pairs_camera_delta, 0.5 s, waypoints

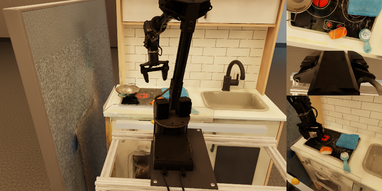R 43 -63 860, 9 88 47, 99 -14 8, 52. Camera 414, 1 -92 -40

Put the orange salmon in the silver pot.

position x=+8 y=+12 z=+16 rotation rx=-0.1 ry=+16.8 rz=+9.2
